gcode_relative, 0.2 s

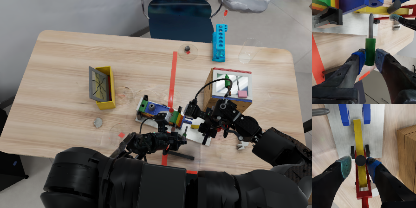R 253 -127 77, 8 6 -100, 95 -29 6, 22. L 192 -45 82, 30 -70 -65, -15 -70 69, 13. Camera -6 22 863, 38 5 -92, 13 -99 0

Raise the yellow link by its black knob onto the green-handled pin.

T1 G91 G1 X-0.8 Y0.1 Z0.3 A0.0 B-0.1 C0.2 S16.5
T2 G91 G1 X0.0 Y0.0 Z0.0 A0.0 B0.0 C0.0 S0.0
